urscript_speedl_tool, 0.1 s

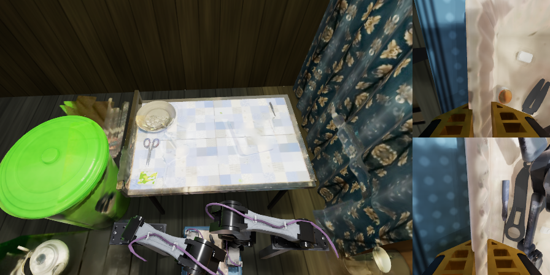R 80 1193 127, -35 92 -20, -94 -34 9, 6. L -81 1188 107, 9 98 18, 99 -7 -8, 12. Camera 926, -1 84 54, 100 1 0

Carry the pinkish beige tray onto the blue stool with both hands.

speedl(in_tool([-0.004, -0.004, 0.009, 0.02, 0.00, 0.04]), a=5) # right
rq_move(245) # right
speedl(in_tool([-0.001, 0.000, 0.009, 0.00, 0.00, 0.00]), a=5) # left
rq_move(225) # left
